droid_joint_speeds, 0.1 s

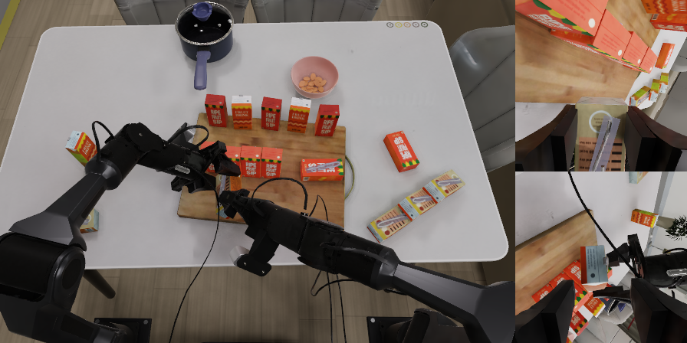R joints 59 81 -53 -28 18 -75, 235 35 199, 51 58 -64, 16 66 73, 54. L joints -12 99 -67 -50 58 -4, 318 72 144, 5 -67 -74, 27 -70 66, 43. Camera -9 -1 863, 43 0 -90, -1 -100 0

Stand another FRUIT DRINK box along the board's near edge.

[-0.02, 0.28, -0.17, -0.02, 0.08, -0.08, 0.33, -0.01, 0.00, -0.02, 0.02, -0.03, -0.04, 0.54]
